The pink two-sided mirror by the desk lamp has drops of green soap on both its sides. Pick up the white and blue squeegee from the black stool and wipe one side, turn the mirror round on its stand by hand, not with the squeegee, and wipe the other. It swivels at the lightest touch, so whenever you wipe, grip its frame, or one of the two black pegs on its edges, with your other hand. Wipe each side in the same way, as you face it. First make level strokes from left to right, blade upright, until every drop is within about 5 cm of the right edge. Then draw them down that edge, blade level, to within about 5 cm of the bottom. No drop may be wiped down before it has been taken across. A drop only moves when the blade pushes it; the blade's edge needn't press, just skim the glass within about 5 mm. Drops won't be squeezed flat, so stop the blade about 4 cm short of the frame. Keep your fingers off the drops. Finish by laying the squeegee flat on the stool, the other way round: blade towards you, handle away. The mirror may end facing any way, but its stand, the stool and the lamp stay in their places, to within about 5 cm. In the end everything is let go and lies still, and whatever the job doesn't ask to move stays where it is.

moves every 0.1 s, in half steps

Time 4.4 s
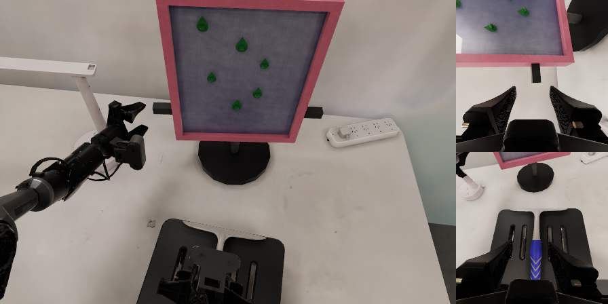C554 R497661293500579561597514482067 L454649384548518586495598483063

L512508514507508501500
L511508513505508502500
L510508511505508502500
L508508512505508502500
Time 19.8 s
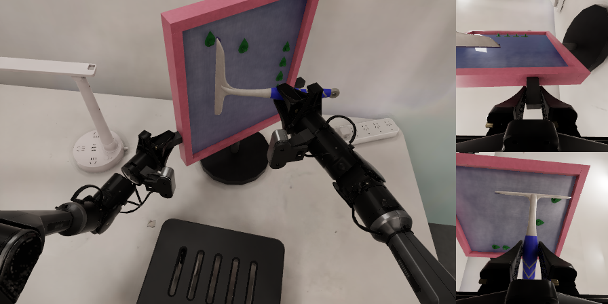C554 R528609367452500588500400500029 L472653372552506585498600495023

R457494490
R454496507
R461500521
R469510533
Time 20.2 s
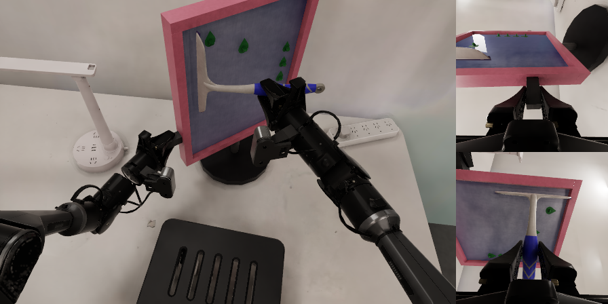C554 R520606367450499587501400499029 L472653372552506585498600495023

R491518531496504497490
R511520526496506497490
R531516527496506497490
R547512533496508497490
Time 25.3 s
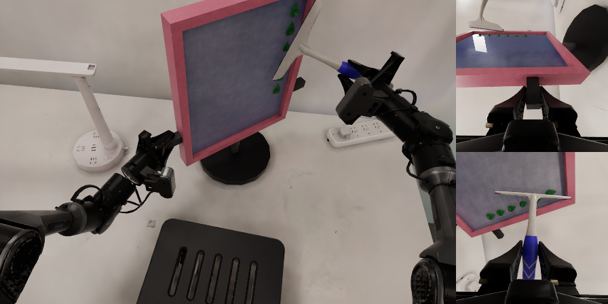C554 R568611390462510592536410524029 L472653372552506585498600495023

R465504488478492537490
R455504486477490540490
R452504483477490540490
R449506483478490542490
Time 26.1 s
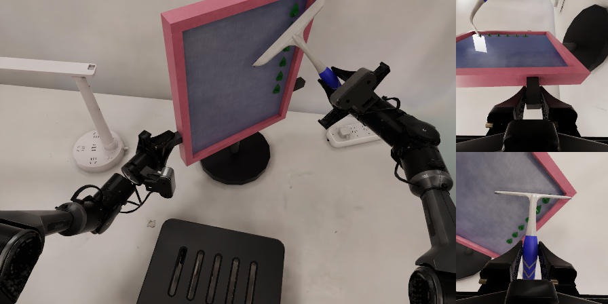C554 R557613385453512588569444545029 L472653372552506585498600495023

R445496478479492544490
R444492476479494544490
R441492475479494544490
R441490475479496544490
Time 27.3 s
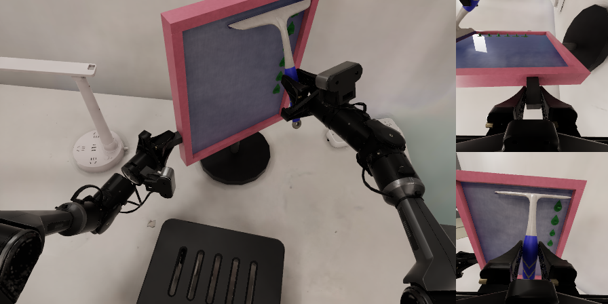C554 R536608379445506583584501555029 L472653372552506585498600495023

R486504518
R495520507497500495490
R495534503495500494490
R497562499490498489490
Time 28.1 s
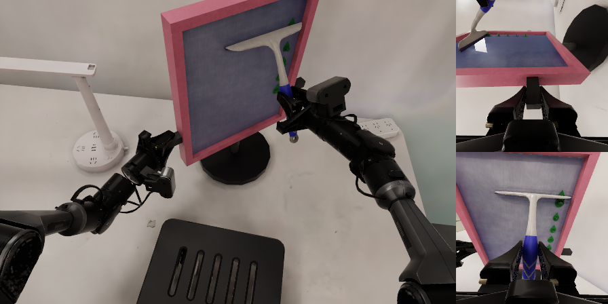C554 R536622379446516583584502554029 L472653372552506585498600495023

R505586496488500488490
R505592497485500487490
R505598497485500487490
R505596497485500487490
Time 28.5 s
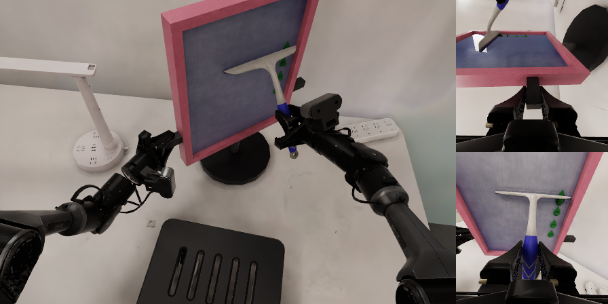C554 R537635377447525581584502554029 L472653372552506585498600495023

R505600497484498486490
R505600497484498486490
R505596496485498487490
R505600496484500486490
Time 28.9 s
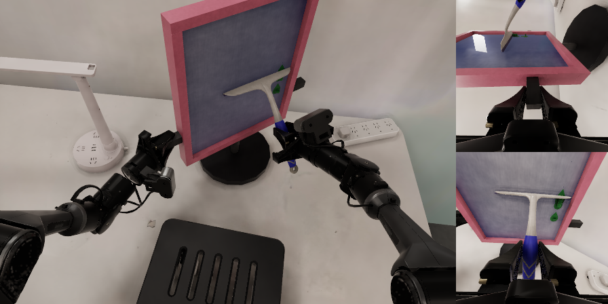C554 R538648376449535579584502554029 L472653372552506585498600495023

R505602496484500486490
R502598495482498486490
R499602494482498486490
R499604494482498486490
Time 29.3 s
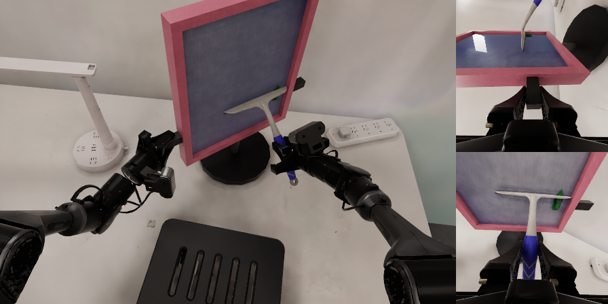C554 R539662375451544576585501553029 L472653372552506585498600495023

R498590492485498487490
R497576495488498490490
R496566495489498492490
R496546495492496493490
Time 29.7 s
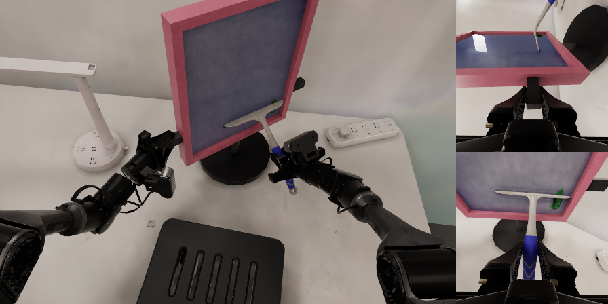C554 R540672375453550573585501553029 L472653372552506585498600495023

R496534495495496494490
R494524496496496495490
R493520495
R501512484
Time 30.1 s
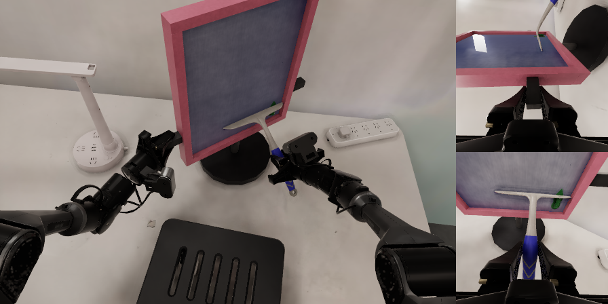C554 R540673374454551572585501553029 L472653372552506585498600495023

R511504472
R524480457499498498490
R534452452504498500490
R537430453508498503490
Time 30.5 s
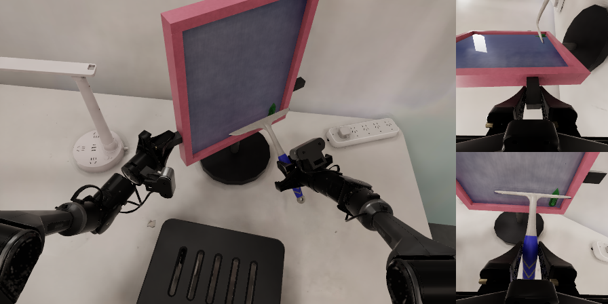C554 R545670368455553572585500553029 L472653372552506585498600495023

R534420452509496505490
R528432457507494505490
R522444463504494505490
R508468476504494503490
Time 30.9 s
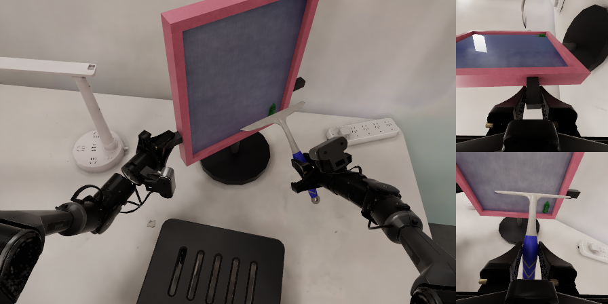C554 R550659362454549574585500553029 L472653372552506585498600495023

R499484485
R496494491
R495496494
R496496495
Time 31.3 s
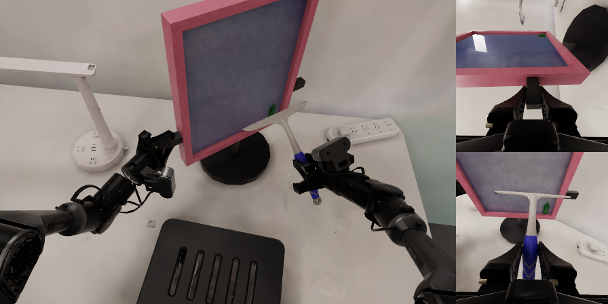C554 R551659361453549574585501553029 L472653372552506585498600495023

R496496495
R496496497
hold
hold
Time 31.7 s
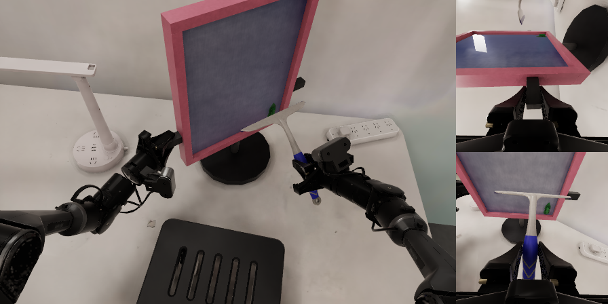C554 R550658361452548573584501554029 L472653372552506585498600495023

hold
hold
R498486496505498497490
R495474494513496496490
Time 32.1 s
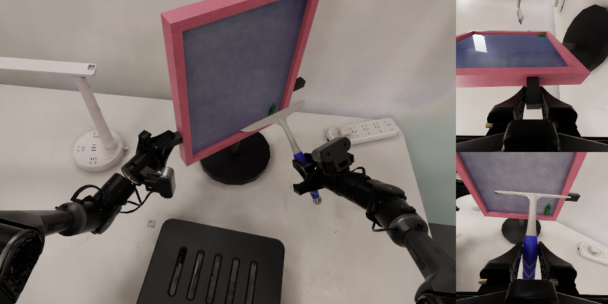C554 R550657361452548574583499555029 L472653372552506585498600495023

R489454487524494490490
R486440485531492490490
R483428479536492487490
R480424477539492485490
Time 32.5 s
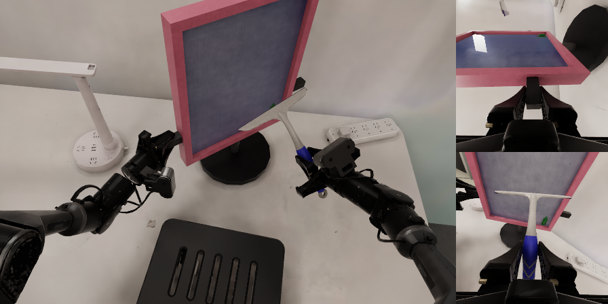C554 R549647358453538580580482557029 L472653372552506585498600495023

R481422471541494484490 L513498485
R481424469543494483490 L527498469
R485430469539496483490 L547498450
R486436471535498485490 L560498437
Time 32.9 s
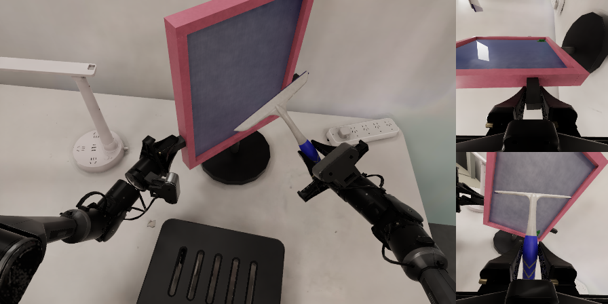C554 R548635353454523585575459552029 L476653367551505586498600495023

R489450477528498489490 L559498442
R493454477526500489490 L565498446499504498500
R494454474526500489490 L568498451
R494454474526500489490 L562498459499502498500
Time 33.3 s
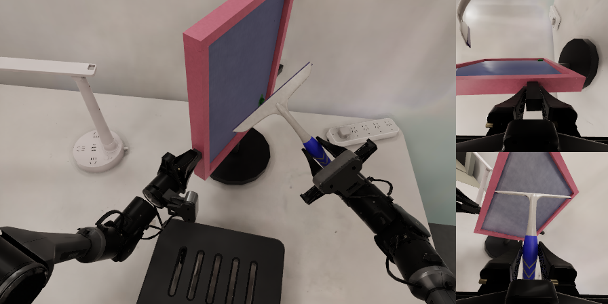C554 R548626349455514589571445544029 L488653357555505584498600495023

R494454474526502489490 L565498464497506499500
R495454471528502489490 L564496471497506499500
R496456473526502489490 L560498477497506499500
R498456470526504489490 L565498484499506498500
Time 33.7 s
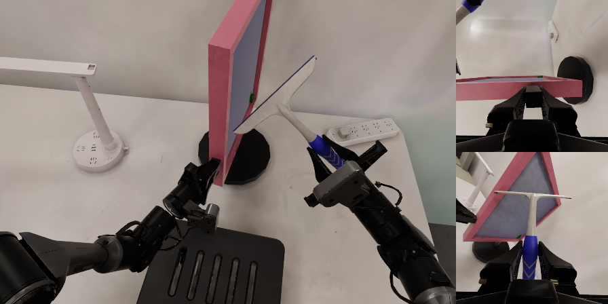C554 R548619344458503591566433533029 L501653351559505580497600496023

R500456469526504489490 L572498487499508498500
R500460469526506489490 L571496490497506499500
R502460468526506489490 L572496498497506499500
R504460467526508489490 L578498504
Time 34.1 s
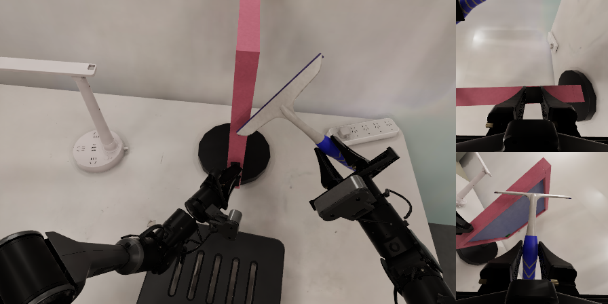C554 R549612339461493592561423519029 L514653348564505577497600496023

R504462467524508490490 L575498508497504499500
R503466470522508489490 L574498515
R506470471520508490490 L575498521
R506474475518506491490 L571498523496500500500
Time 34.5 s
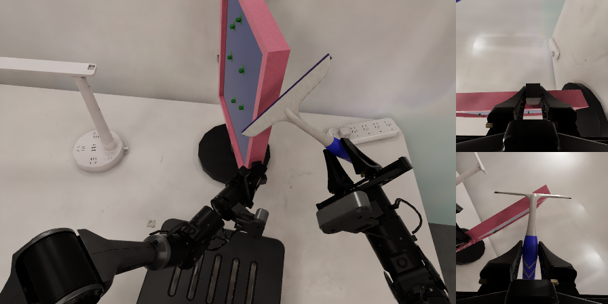C554 R551606333465484592554416506029 L528653350566504575497600497023

R504480480513506496490 L569498533
R501484484510504497490 L570500539
R501488488509502500490 L566500539496496500500
R499494494 L563500547494494501500
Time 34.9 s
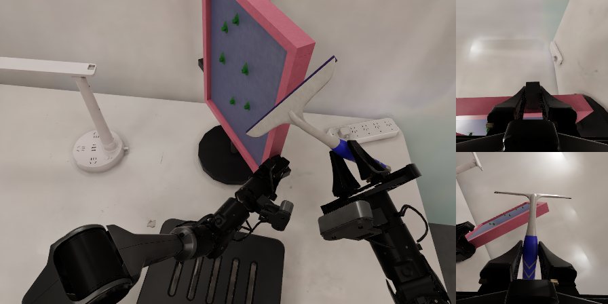C554 R552604331468479592551414498029 L541653355567504574497600498023

R496498497 L562500554494492501500
R496498500 L558502554494492501500
R496498500 L551502559494492501500
R496498500 L550502565494492501500
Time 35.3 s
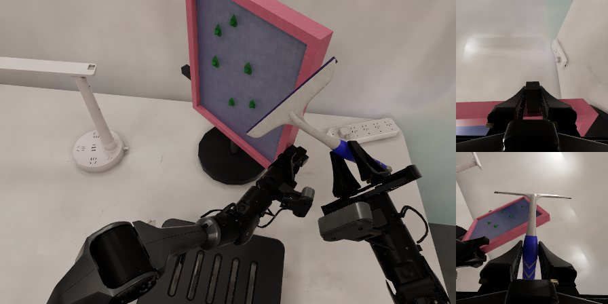C554 R552604330468479592551414498029 L551653364564503577497600498022

R496498500 L537504553494494501500
L526506545492494502500
L519506540493494504500
L511506528493496504500
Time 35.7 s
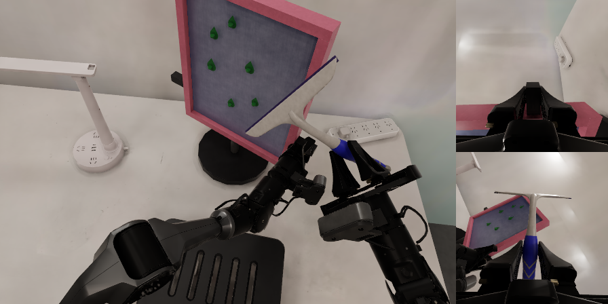C554 R551603330467478592552415498029 L557653370562503579498600497022

L503508516493498504500
L498508510495500503540
L497508508494500501540
L494508510491500500526
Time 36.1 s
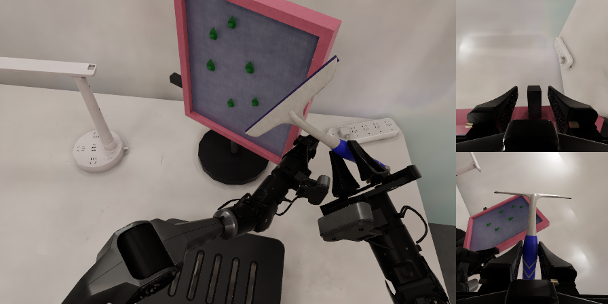C554 R551603330467478592553415498029 L559652370563503578496600499059

L489510514491498500506
L489510514491498500500
L487502515495496498500
L488500512496496497500
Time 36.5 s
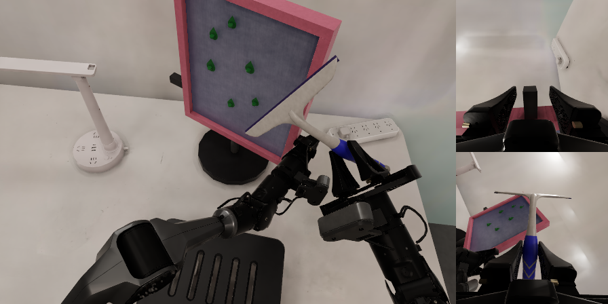C554 R551603330467478592553415498029 L558654370563506578495600496062

L491498509
L495498503
L485498483
L473498464498502501500
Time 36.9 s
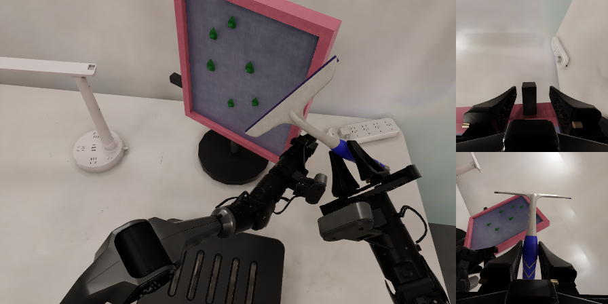C554 R551603330467478592553415498029 L556655370562508578496600494062

L455498449496502502500
L445494442495502504500
L450490444
L441490462498504505500
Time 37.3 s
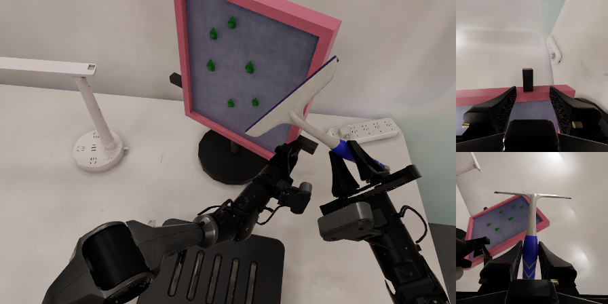C554 R551603330467478592553415498029 L546654363561512578494599489062

L431492478496502506500
L434494488496502506500
L429498510496500506500
L429502524495500507500
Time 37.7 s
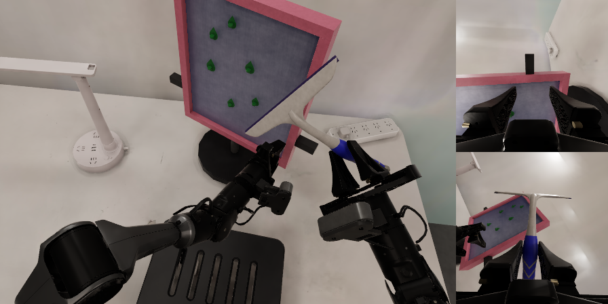C554 R551603330467478592553415498029 L535653363561516578492599487062

L425504532493500508500
L446504522495502507500
L447504524496502506500
L442504526497502508500
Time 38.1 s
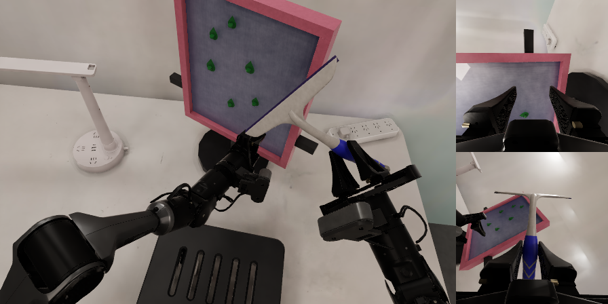C554 R551603330467478592553415498029 L524652369559519578490598483062

L433506531495500509500
L447506524496500506500
L450506525496500506500
L444506532496500506500
